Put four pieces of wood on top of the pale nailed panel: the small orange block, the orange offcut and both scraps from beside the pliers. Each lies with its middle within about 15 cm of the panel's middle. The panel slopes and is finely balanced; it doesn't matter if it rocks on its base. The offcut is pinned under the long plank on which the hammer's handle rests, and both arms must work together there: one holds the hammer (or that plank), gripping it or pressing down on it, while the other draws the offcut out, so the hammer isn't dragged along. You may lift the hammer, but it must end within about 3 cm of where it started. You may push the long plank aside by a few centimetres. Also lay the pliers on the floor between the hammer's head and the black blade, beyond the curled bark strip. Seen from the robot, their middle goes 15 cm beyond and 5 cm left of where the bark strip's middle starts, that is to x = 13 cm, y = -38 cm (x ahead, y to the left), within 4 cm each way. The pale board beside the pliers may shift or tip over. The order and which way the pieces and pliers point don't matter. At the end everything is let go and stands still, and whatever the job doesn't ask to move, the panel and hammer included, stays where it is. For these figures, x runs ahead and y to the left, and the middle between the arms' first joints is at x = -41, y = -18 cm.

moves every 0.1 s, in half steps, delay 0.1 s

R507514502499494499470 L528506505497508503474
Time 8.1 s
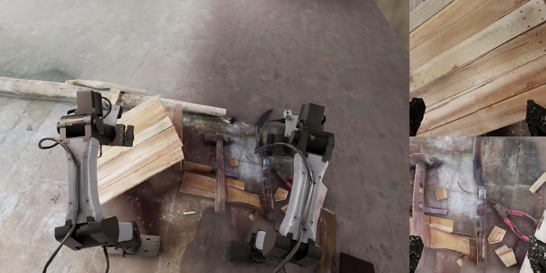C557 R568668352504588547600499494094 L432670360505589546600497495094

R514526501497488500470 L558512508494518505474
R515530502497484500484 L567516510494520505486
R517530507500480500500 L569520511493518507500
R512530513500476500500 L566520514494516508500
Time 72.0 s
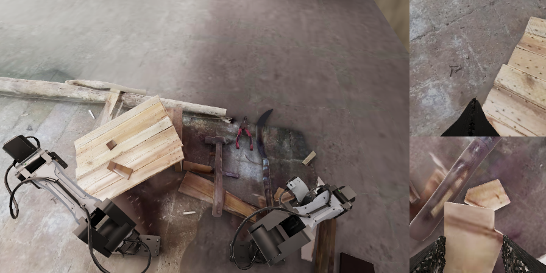C557 R585721324480589541583492556050 L374688337458584534563500578000

R436466509498506507490
R430468511498506507490
R415462516
R437470508498508504490
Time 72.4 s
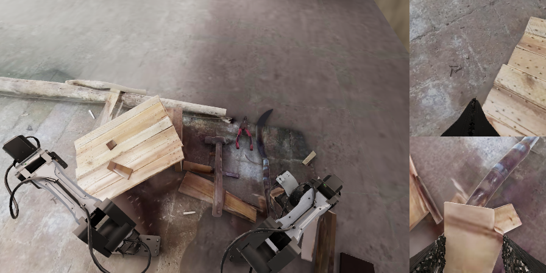C557 R574715327478588541581493558050 L374688337458584534563500578000

R442474506497510503490
R441476509494510502490
R430470514497508500490
R453474510497512497490
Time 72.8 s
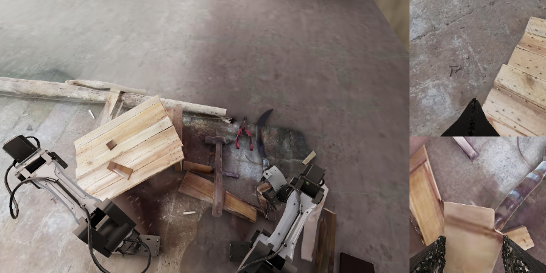C557 R561710329475588541579494561050 L374688337458584534563500578000

R461470513499516496490
R459466520500516494490
R446454529505512493490
R467452529509514492490
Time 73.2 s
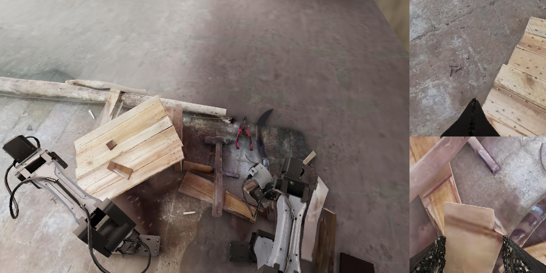C557 R549709329473589536578499563050 L374688337458584534563500578000

R469448538513518491490
R465446542515518490490
R447438549518514490490
R466444552520516493490
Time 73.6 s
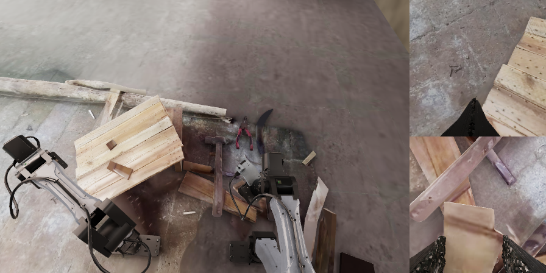C557 R539705329474591533576499565050 L374688337458584534563500578000

R468446558520520493490
R460444560522520494490
R439434564523514496490
R455438561524514497490
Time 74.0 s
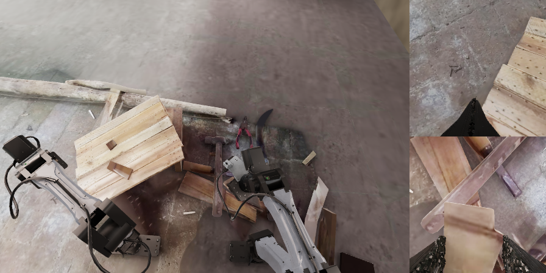C557 R529701331476592532576497565050 L374688337458584534563500578000

R455438561524516500490
R448438559524516500490
R430432562524512500490
R447440558524512500490
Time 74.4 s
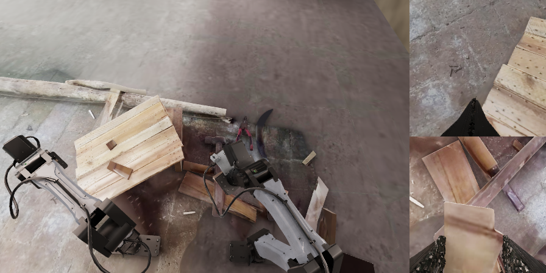C557 R520696335478592533576495565050 L374688337458584534563500578000

R448440556523514501490
R443438556523512501490
R426434558523510501490
R446446548520510501490
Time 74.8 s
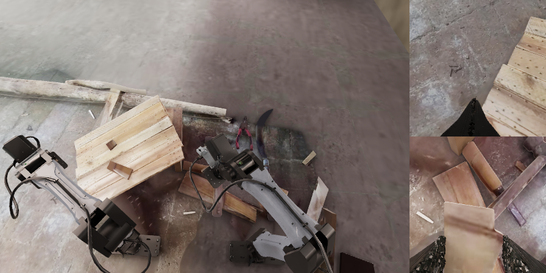C557 R509691339478591535576493565050 L374688337458584534563500578000

R449452545518510500490
R443452545518510500490
R426448549518508500490
R442456543518508500490
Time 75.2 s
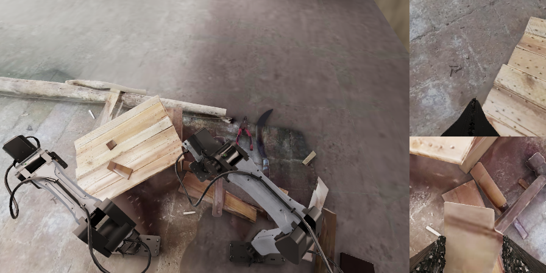C557 R499687343479591537575491566050 L374688337458584534563500578000

R445464543517510498490
R441468542517510498490
R422468548518508500490
R441474542517508501490
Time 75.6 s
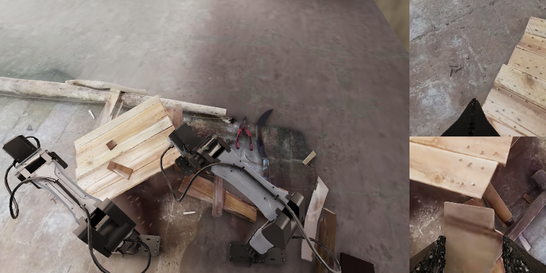C557 R487685346480590538574489566050 L374688337458584534563500578000

R444476542517508501490
R438476544517508501490
R418474549517506501490
R437480540517506501490
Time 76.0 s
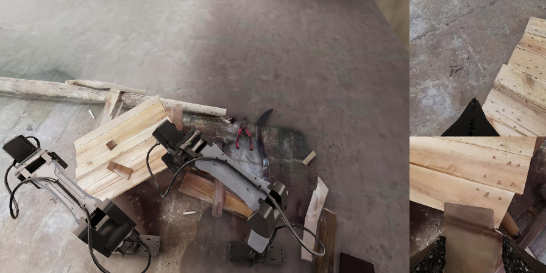C557 R477685350480590538574488566050 L374688337458584534563500578000

R440486537516506500490
R438488539516506500490
R418486549518506503490
R439490540517506501490
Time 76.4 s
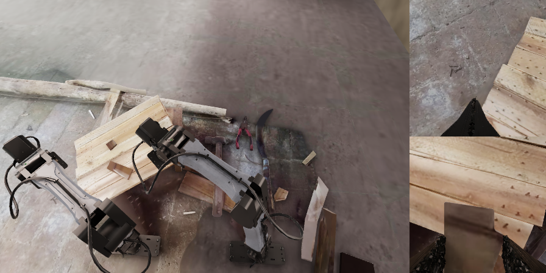C557 R465686353480590539573487567050 L374688337458584534563500578000

R444498536518506503490
R440498537522506507490
R424496544526504512490
R419506547526504512490
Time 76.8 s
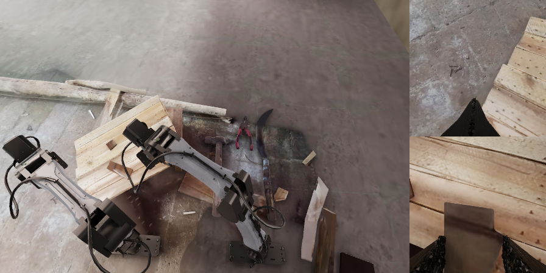C557 R457690355480590540572486568050 L374688337458584534563500578000

R426508549525506513490
R436504549525508513490
R445496546523508514490
R454484541523508514490
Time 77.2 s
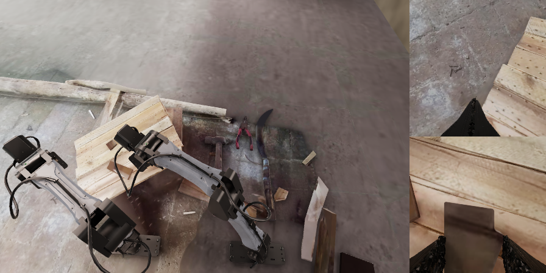C557 R449697357480589541571484569050 L374688337458584534563500578000

R462482539521508511490
R468484536518508508490
R471488534515508505490
R478494530513508502490
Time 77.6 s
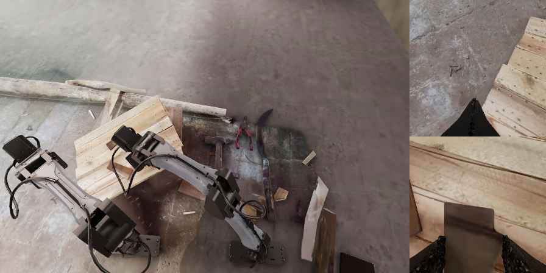C557 R446699358479588542571484569050 L374688337458584534563500578000

R484498525510508499490
R490500522510508496490
R492500521510508496490
R493496519511506498490
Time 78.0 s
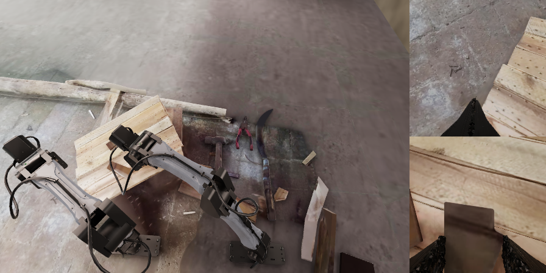C557 R444701359480589541571484568050 L374688337458584534563500578000

R493492519513506499490
R493486519514506501490
R493486519514506501490
R493486519514506501490
R493486519513506502490
R493486519513506502490
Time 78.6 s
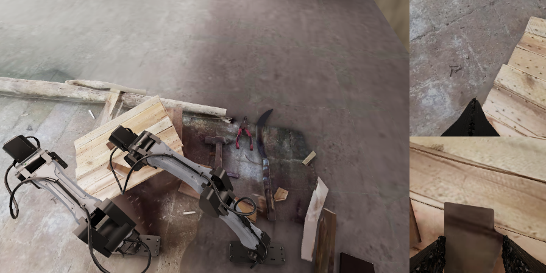C557 R444702359481589541571484568050 L374688337458584534563500578000

R493488519513506502490
R493488519513506502490
R493488519513506502490
R493488519511506501490
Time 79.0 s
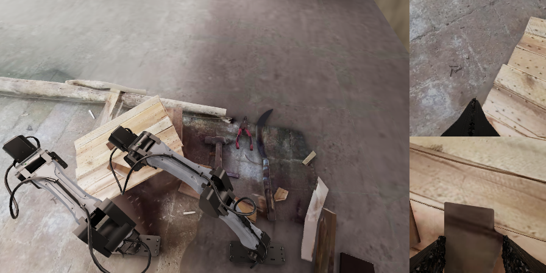C557 R444702360481589542572483568050 L374688337458584534563500578000

R493488519510506502490
R492488518510504502490
R495492515510504502490
R495492515510504502490
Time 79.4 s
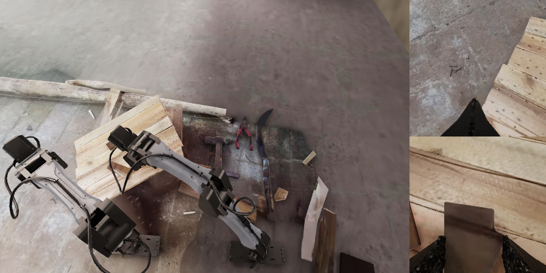C557 R444701360481589542572483567050 L374688337458584534563500578000

R495492515510504502490
R496492517510504502490
R496492517510504502490
R495492515510504502490
R495492515510504502490
R495492515510504502490
R496492517510504502490
R496492517510504502490
R495492515510504502490
R493492514507504502490
R495494512507504502490
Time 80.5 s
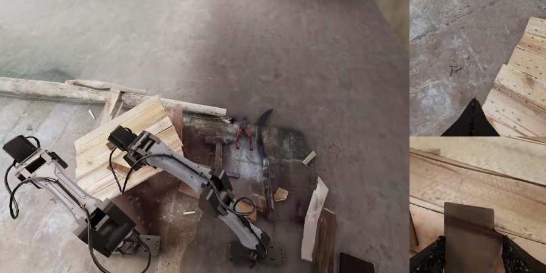C557 R444701360482588543572482567050 L374688337458584534563500578000

R493492514507504502490
R495492512507504502540
R495492512507504502540
R495494512507502502534
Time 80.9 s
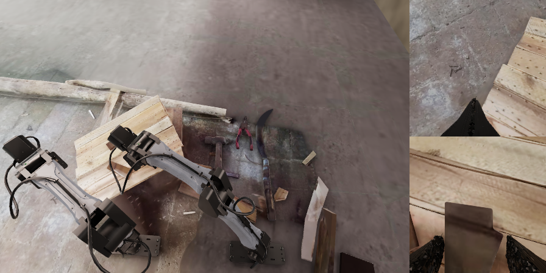C557 R444701361482588543572482567072 L374688337458584534563500578000

R495494512507502502505
R494494511507502502500
R494494511507502502500
R494494511507502502500
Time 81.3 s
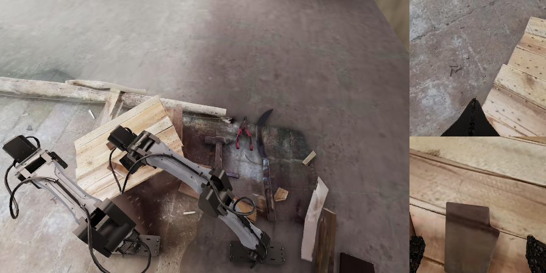C557 R444701361482588543572482567091 L374688337458584534563500578000

R494494511507502502500
R505460503511506509500
R516428494514508519500
R541416485507518520500
R559392482504528523500
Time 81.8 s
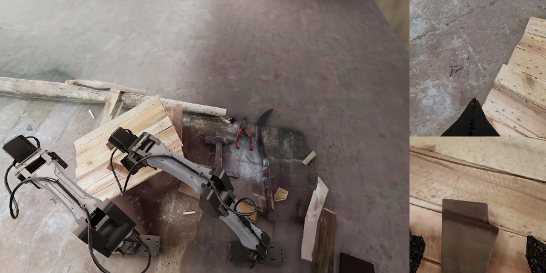C557 R446702360483588544574481565091 L374688337458584534563500578000

R556394491501528523500
R577426488493534514500
R594452486488538508500
R590466490488536505500
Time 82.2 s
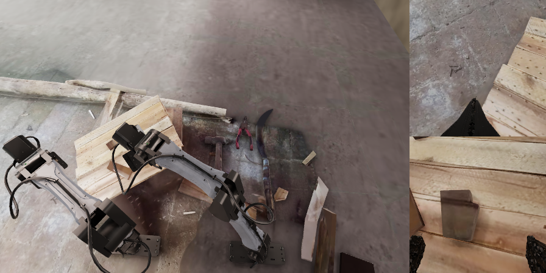C557 R451690357480586546582489556091 L374688337458584534563500578000

R599466488487540506500
R602464485487542506500
R592470483488536505500
R597470483490538506500
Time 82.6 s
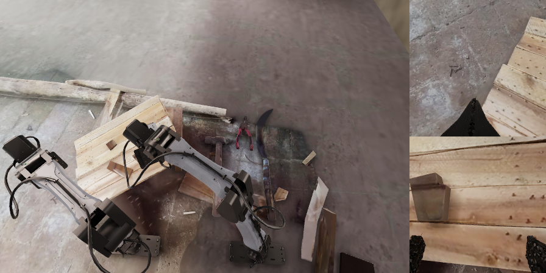C557 R463688357488589544591493541091 L374688337458584534563500578000

R603474481490540509500
R593476482492536509500
R596474482494540511500
R596474479495542512500
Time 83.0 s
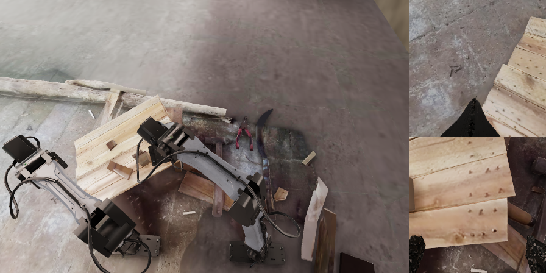C557 R475686356493591542597496524091 L374688337458584534563500578000

R586480480495536510500
R593482479493540507500
R596484479491542505500
R588490478491536502500
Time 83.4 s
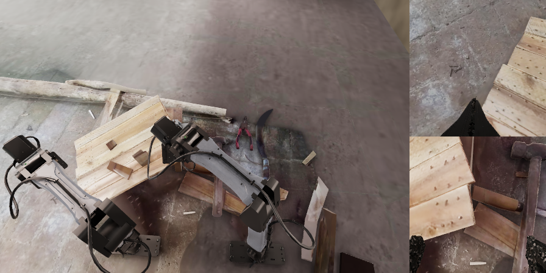C557 R486685355497591541600501506091 L374688337458584534563500578000

R594498476493540501500
R598504472493542501500
R588502476494538500500
R592506477496540498500
